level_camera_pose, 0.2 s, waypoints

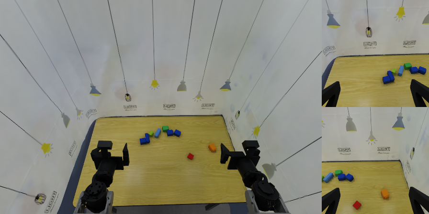R 303 603 296, -2 35 94, 100 2 1, 89. L -184 606 296, 1 34 94, 100 1 -1, 89. Base. Camera 1004, 1 77 64, 100 -1 0
R576651324498535594600502501089 L454651324501534594600501499089 B500500500

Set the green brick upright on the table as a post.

B509504500
